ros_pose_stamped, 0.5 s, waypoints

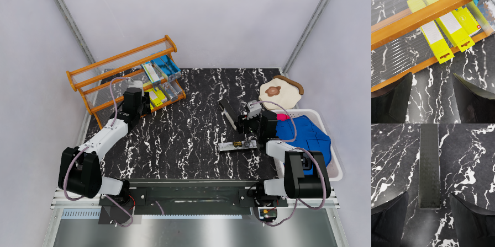R 349 -241 77, 82 39 -41, 42 -91 -2, 61. L 391 244 154, 84 8 -53, 7 -100 -4, 59. Camera -170 9 941, 51 2 -86, 1 -100 -2
right_pose: {position: {x: 0.3494, y: -0.2406, z: 0.0774}, orientation: {x: -0.821, y: -0.176, z: -0.528, w: 0.126}}
right_gripper: {position: 0.0606}
left_pose: {position: {x: 0.3911, y: 0.2442, z: 0.1538}, orientation: {x: -0.875, y: -0.019, z: -0.482, w: 0.035}}
left_gripper: {position: 0.0585}

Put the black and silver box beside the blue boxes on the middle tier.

right_pose: {position: {x: 0.3563, y: -0.2405, z: 0.0832}, orientation: {x: -0.816, y: -0.177, z: -0.537, w: 0.124}}
right_gripper: {position: 0.0603}
left_pose: {position: {x: 0.3268, y: 0.2768, z: 0.1245}, orientation: {x: -0.831, y: 0.202, z: -0.505, w: -0.115}}
left_gripper: {position: 0.0678}
